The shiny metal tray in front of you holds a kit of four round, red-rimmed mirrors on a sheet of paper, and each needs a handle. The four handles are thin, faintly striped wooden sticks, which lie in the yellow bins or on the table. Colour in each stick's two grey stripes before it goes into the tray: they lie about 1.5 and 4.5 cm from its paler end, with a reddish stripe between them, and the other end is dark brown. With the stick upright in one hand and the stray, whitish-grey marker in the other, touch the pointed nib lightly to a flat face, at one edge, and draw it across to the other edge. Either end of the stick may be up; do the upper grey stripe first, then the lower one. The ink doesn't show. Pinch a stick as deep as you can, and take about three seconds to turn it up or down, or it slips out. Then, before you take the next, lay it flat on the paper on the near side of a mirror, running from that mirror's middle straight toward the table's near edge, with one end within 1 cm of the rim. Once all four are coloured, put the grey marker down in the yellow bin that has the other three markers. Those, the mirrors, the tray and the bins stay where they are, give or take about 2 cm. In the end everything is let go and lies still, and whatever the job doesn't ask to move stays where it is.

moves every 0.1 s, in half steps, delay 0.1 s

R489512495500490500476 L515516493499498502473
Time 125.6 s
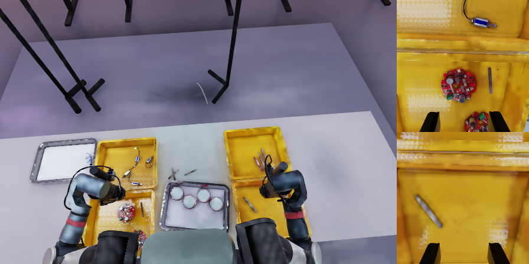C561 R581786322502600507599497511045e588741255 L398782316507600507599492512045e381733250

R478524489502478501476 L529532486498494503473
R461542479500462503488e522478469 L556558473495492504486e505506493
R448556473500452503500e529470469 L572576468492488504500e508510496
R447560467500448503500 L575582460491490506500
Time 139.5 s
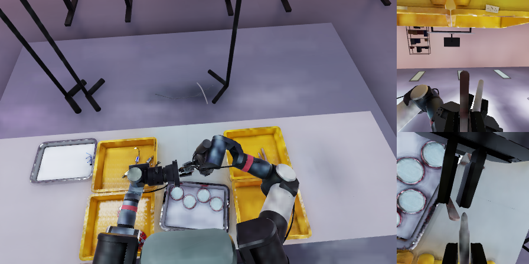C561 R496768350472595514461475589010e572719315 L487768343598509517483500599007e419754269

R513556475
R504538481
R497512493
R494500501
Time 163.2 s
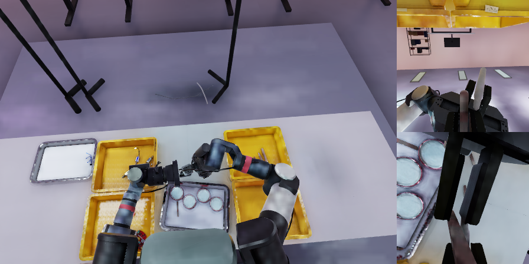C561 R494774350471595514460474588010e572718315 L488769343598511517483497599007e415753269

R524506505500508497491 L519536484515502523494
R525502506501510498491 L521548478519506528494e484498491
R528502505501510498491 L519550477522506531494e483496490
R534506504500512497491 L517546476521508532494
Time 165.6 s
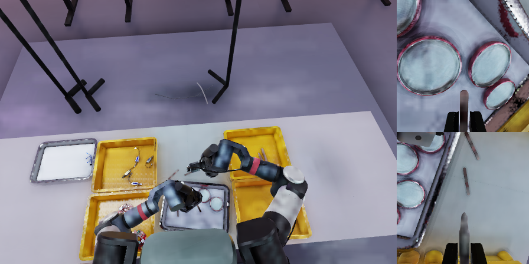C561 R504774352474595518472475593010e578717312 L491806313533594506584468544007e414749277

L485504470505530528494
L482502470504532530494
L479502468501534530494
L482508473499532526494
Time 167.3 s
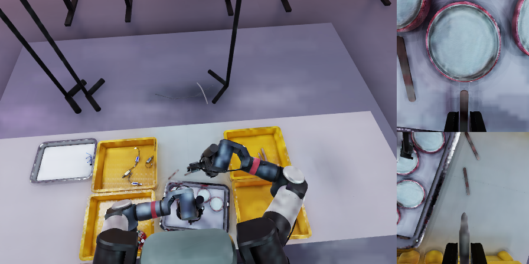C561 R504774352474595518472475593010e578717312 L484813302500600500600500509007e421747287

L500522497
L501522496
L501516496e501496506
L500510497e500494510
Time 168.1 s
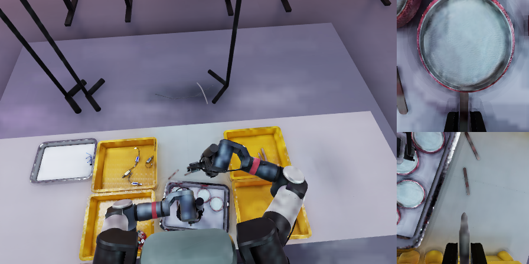C561 R504774352474595518472475593010e578717312 L484818301500600500600500508010e421746287

L499500502500500500508
hold
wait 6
R521500495
R542500488
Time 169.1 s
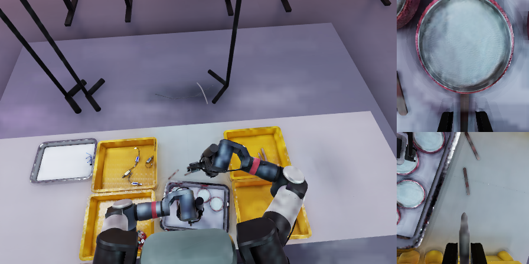C561 R505775351474595517472475593010e581716311 L484818302500600500600500508018e421746288

R573498483 L500478507
R595498477 L500458517
R608500476 L500456556504518501500
R606500475 L497462584507538500500
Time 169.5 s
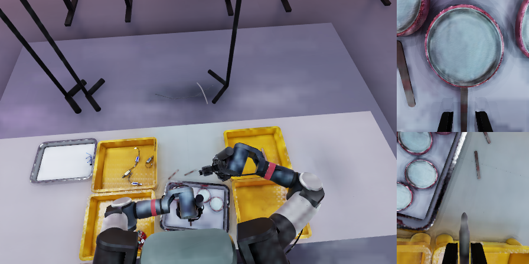C561 R523774346474595517471475593010e594710302 L484812306500600500600500502018e421743291

R584500481 L494474601511552498500
R562500485 L493486603511560498500
R529500494 L492494602511562498500
R510500500 L493496600510562497500
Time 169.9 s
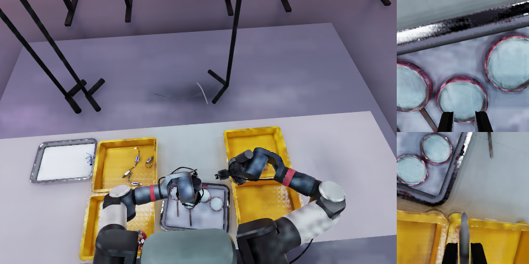C561 R536775342474595517472476593010e603702294 L483808327504600506591499458018e421735301

R498498503 L490498601510560497500
R498496503 L492498602511560495500
R499496504 L492498597509560494500
R499496504 L492498595506558495500
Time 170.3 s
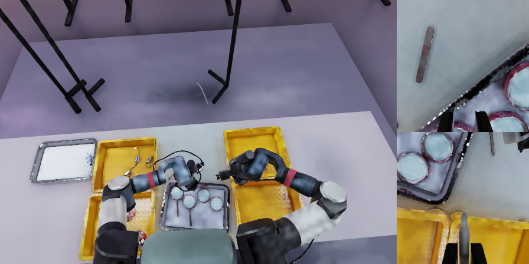C561 R536775342474595517472476593010e603702293 L482808347512599508560500420018e423728307

R499498502 L495498577503536495500
L499496560502516497500
L504498530501506498500
L506498509
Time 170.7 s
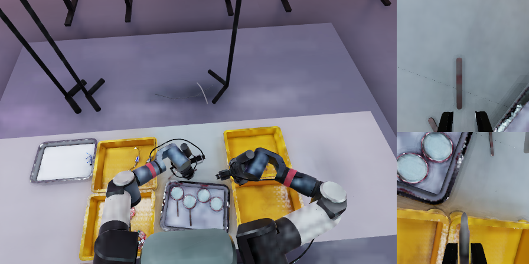C561 R536774343474595517472475593010e603702293 L481808359516598508544500410018e427724310

hold
hold
hold
L513518509
L524536517
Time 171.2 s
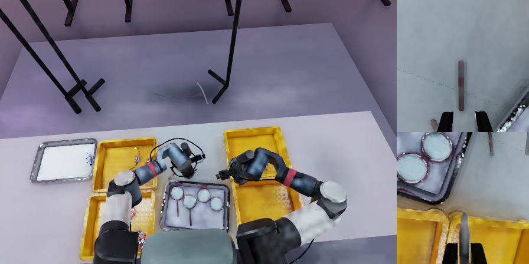C561 R536774343474595517472475593010e603702293 L482809360516598508544500410018e431725310

L525546510
L520548507
L510532503
L507514500
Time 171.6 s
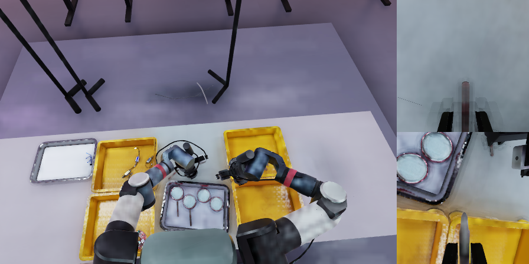C561 R536774343474595517472475593010e603702293 L485818362516598508544500410018e442726309

L502506501
L500504500
hold
L500504497
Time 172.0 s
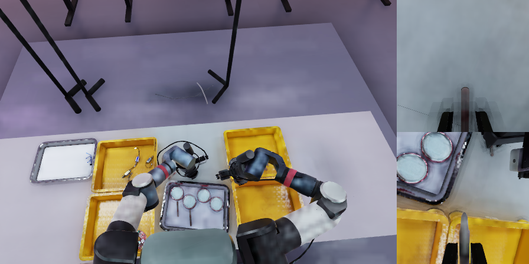C561 R536774343474595517472475593010e603702293 L486819362516598508544500410018e445726308

L500504497
L500504497
L500504497
L500504497
L500504497
L500504497
L500504497499502502482
L500504497499502502482
L502504494500500500494
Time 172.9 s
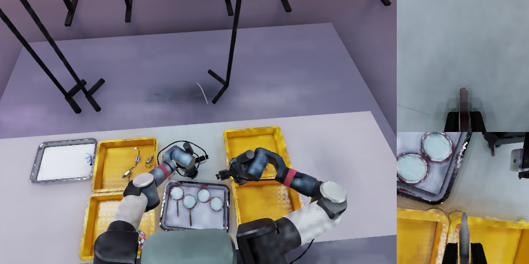C561 R536774343474595517472475593010e603702293 L485819363515598508544501410007e446726308

L502504494500500500494
L498504496499502502494
L497504498
L497504498
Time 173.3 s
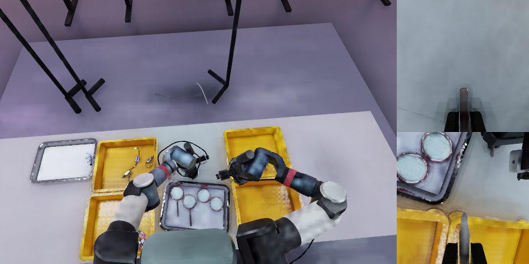C561 R536774343474595517472475593010e603702293 L486819362516598508543500410007e446726308

L497504498
L497504498
L497504498
L497504498
L497504498
L497504498
L497494498
L497484498
L497464500501498498494
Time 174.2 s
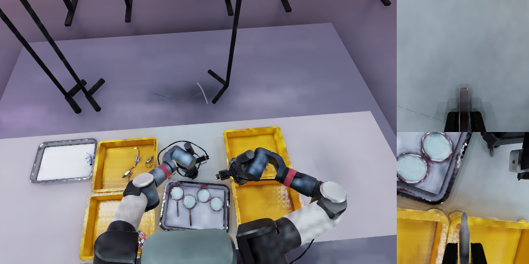C561 R536774343474595517472475593010e603702293 L486817362516599507544500410007e443726309

L497452500
L498454499497486493494
L504456498498472486494
L506472495494462481494
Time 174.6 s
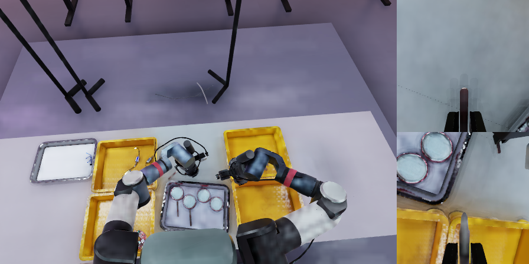C561 R536774343474595517472475593010e603702293 L487807361521597508554496416007e434725310

L506488492492458480494
Re499488504 L510492490489456477494
Re501486506 L509492491490456476494
L509490491487454476494
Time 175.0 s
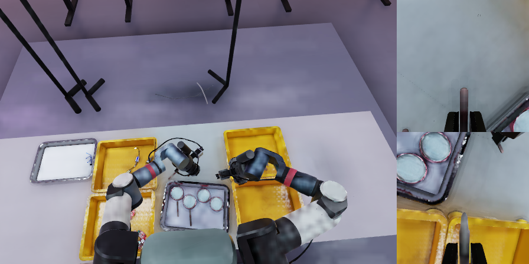C561 R536774343474595518472475593010e603701293 L489805360534594510577479439007e425728307

L507488490485456477494
L510484490482456473494
L508484489481456472494
L505484489478456472494
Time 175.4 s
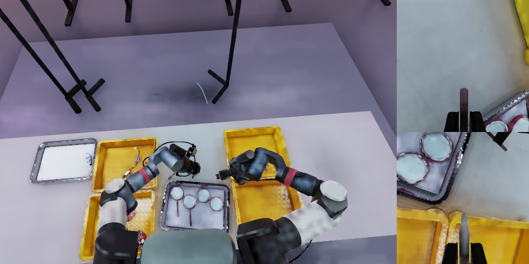C561 R536774343474595518472475593010e603700294 L491802358547587512586457472007e419732303

L505480489477456474494
L504478488475458473494
L505476486474458472494
L501476488471458472494
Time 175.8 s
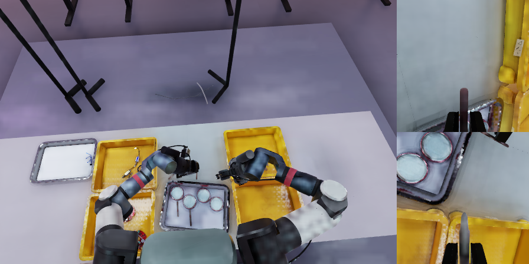C561 R536774343474595518472475593010e603700294 L492797356560579514578438510007e414736297

L502474487469460471494
R487498505499498502491e495496511 L499472487466462471494
R474496509500496503491e489504519 L499470487465462470494
R457494516499494504491 L496466488463464469494e491524461
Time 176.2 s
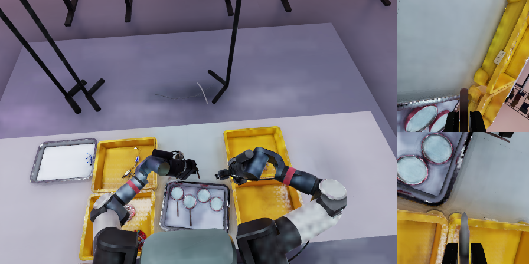C561 R533774343473595517471475592010e601701296 L493791353572567515555431547007e410740291

R443494518498494506491 L496466485461466468494e492524460
R435490520500494507491 L497464483457466467494
R435492520498492506491 L494464484456468469494
R435492520498492506491 L490460483456470469494
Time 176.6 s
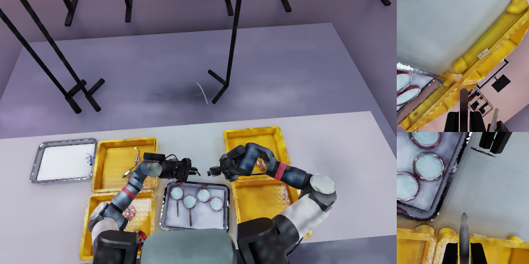C561 R521772347468594514467475591010e595706303 L492784350583553516523441578007e407743284

R435490520498492506491 L488460482454472468494
R435490520498492506491 L484458481450474467494
R436492518498494506491 L481456482448476466494
R449494513499496504491 L482458485453480469494
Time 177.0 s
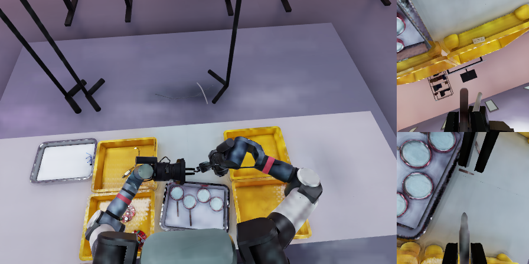C561 R508770351464592511464475590010e587710309 L489775346591537516494473596007e405745277

R463494511 L482464485458484473494
R483498507 L486474488469490481494
R493500503 L490484490479494488494
L495490494490498493494
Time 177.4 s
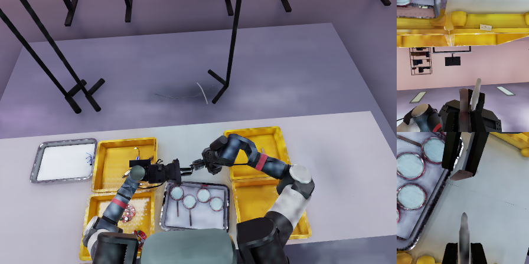C561 R503770353462592511464474590010e583711312 L487769344595526517483499598007e403746273

L497496498
hold
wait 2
R490498493
R482496485
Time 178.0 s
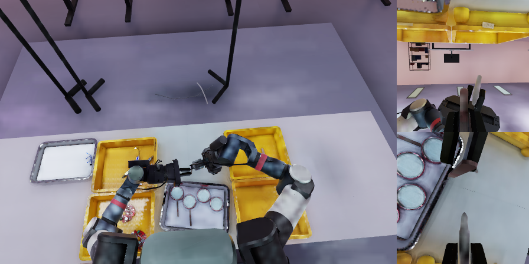C561 R503770352463592511464475590010e582712312 L486768344595526517483500599007e403746273

R475492477
R476492475
R478492479
R483494486
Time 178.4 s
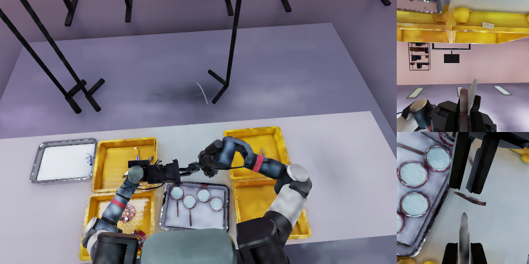C561 R498768348463592511464475590010e580712313 L486768344595526517483500599007e403746273

R486496492
R486498495
R491498499
hold
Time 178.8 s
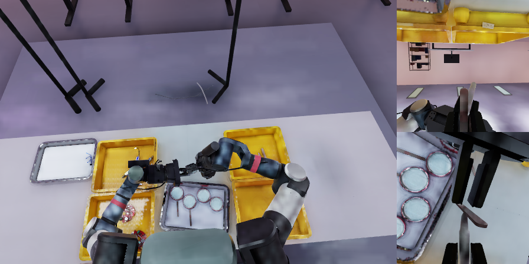C561 R496768347463592511464475590010e579713314 L486768344595526517483500599007e403746273

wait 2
R500500497
R501500496
R500500497
R497498500
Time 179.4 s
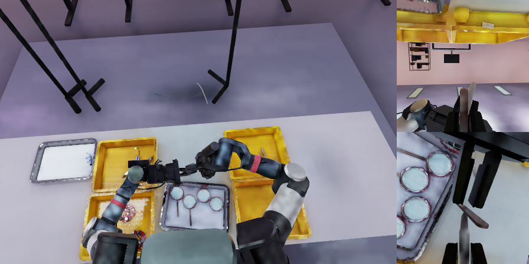C561 R496768347463592511464475590010e579713314 L486768344595526517483500599007e403746273

R498498503
R497498505
R497498505
R497498505
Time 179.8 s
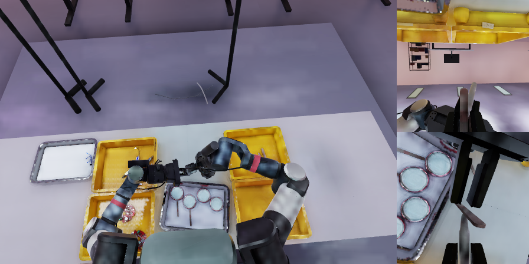C561 R496768347463592511464475590010e578713314 L486768344595526517483500599007e403746273

R497498505
R497498505
R498498503
R498498503
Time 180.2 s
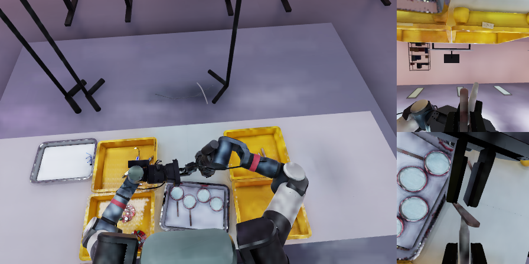C561 R496768348463592511464475590010e578713315 L486768344595526517483500599007e403746273

R496498502
hold
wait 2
R498498503
R497498508
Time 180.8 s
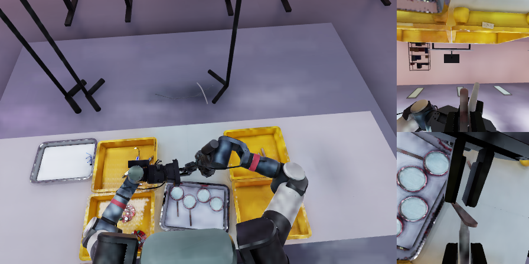C561 R495768349463592511464474590010e578713315 L486768343595526517483500599007e403746273

R500500507
R503502507
R510510503
R518520498
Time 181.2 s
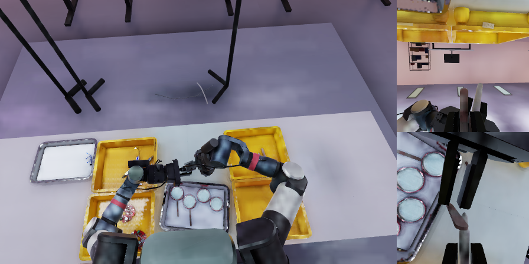C561 R494768350462592511463474589010e578713315 L486768343595526517483500599007e403746273

R519540487
R513556475
R504538481
R496510492
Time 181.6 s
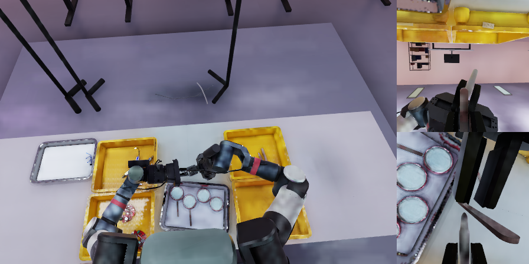C561 R496776346462592511464474590010e579716313 L486768343595526517483500599007e403746273

R493498503
R496500502
hold
hold
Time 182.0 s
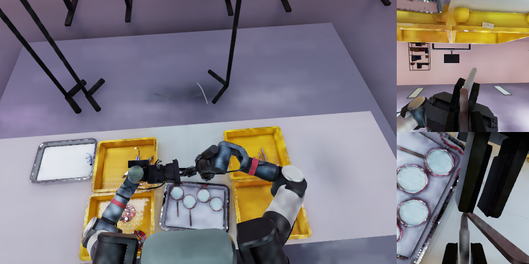C561 R495775347463592511464474590010e578716313 L486768344595526517483500599007e403746273

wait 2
R499500502
R496500502
R496500502
R498498503
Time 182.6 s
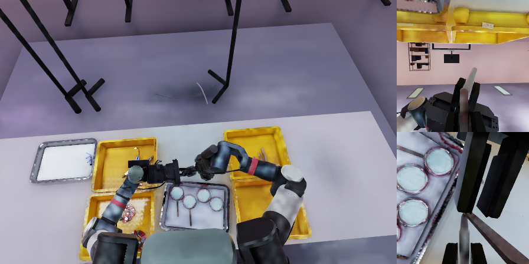C561 R495776347463592511464475590010e577716313 L486768344595526517483500599007e403746273

R497498505
R497498505
R497498505
R498498503
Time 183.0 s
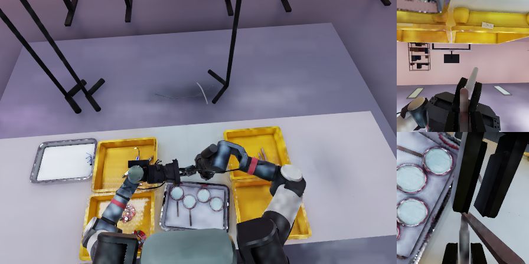C561 R495776348463592511464475590010e577716313 L486768344595526517483500598007e403746273

R498496503
R497496505
R498498503
R496498502
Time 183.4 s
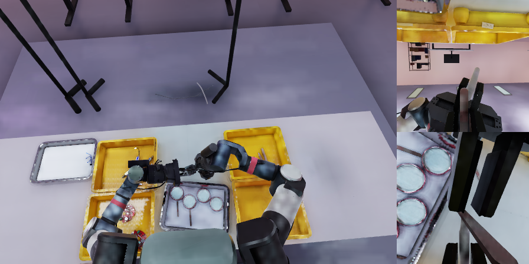C561 R495775348463592511464475590010e577716314 L486768344595526517483500598007e403746273

R497498500
hold
R497498500
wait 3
R498498503
R497498508
R499498509
R506502509
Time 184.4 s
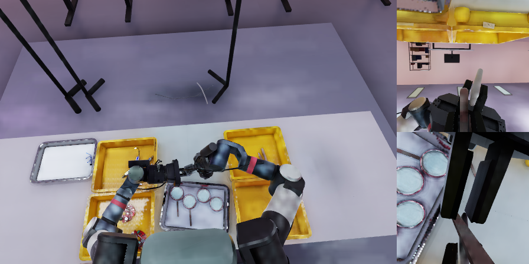C561 R494775349462592511463474589010e576716314 L487768343595526516483500599007e403746273

R513502509 L503506500504500505494
R519502511 L507512497509500509494
R523504509 L515522493514502515494
R523504506498504499491 L520532489518504520494
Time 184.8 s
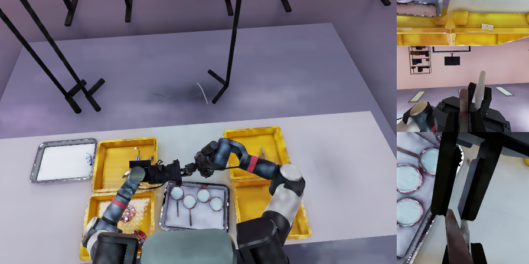C561 R495775350462592511463474589010e577716314 L489770343594530518483493598007e403746273

R524502505498508499491 L523542485520506524494
R524496507502512501491 L524550480522508528494
R522490511503512502491 L525552476521510529494
R525492510502510501491e519486494 L522546479522512528494
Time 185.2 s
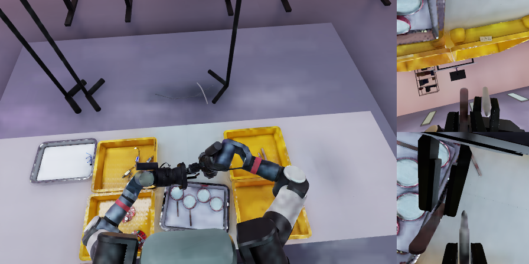C561 R499775351462591513469474592010e580715312 L494779340588544519492475596007e403746273

R529504504500510497491 L520534485523512526494
R523504502500508497491 L519536484522512528494
R516506502 L519534484522512528494
R512504504 L519532484522514525494
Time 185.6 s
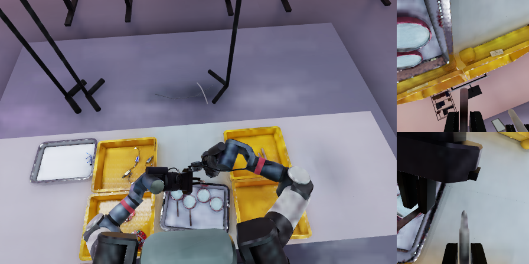C561 R502775351462592514474475593010e583714311 L497787337579558521507459591007e405746275

R510502503 L517530483520516527494
R510502503 L514530483519516528494
R508502503 L515528482519516525494
R508502503 L514528480518518527494
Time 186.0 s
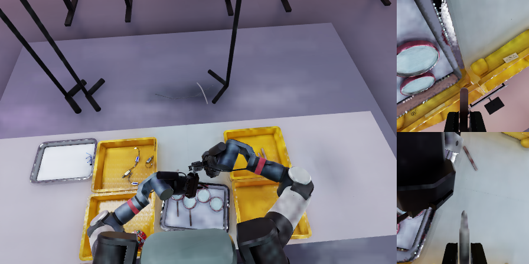C561 R502775351463592515474475593010e583714311 L500793333568570521526449582007e408747277

R506502502 L512526479518520527494
R506502502 L511522481516520526494e526506508
L509524480515520528494
L509522480515520528494
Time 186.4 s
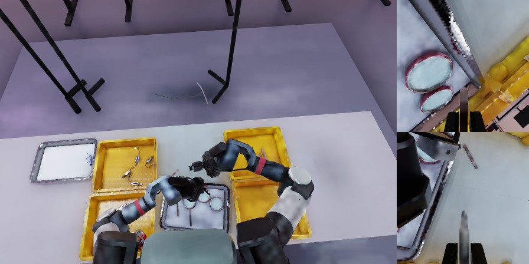C561 R503775352463592515474475593010e583714311 L502799329556580521548448571007e413748280

L508520479514522529494
L508518479512524528494
L505518479512526528494
L501518478511526530494
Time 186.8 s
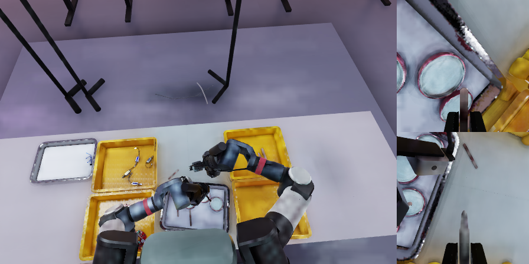C561 R503775352463592515474475593010e583714311 L503803324541589520570455556007e419747284

L502514477510526531494
L502512477510528531494
L502510477508528530494
L500510476507528532494
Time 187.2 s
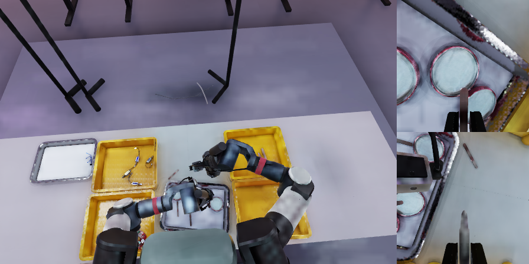C561 R503775352463592515474475593010e583714311 L503806319524595519588470537007e426745290

L501508474504532532494
L500504473501532533494
L498510474501528530494
L502516477500526527494
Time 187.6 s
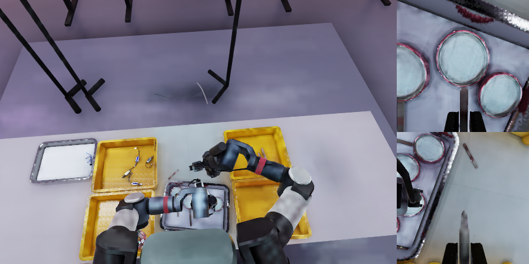C561 R503775352463592515474475593010e583714311 L503807313505598518598492516007e435743294

L500524486500516517494
L501526496500506507494e514490512
L497516500e504490512
L498504503
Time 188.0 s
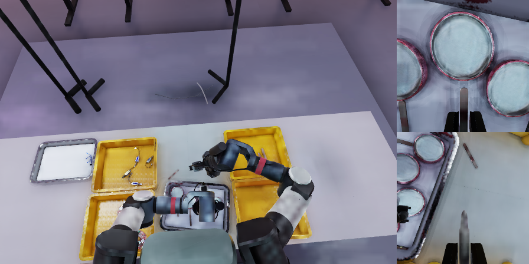C561 R503775352463592515474475593010e583714311 L503812311498598517600500508007e440742295

hold
hold
L498510499
L498520496
L499524494
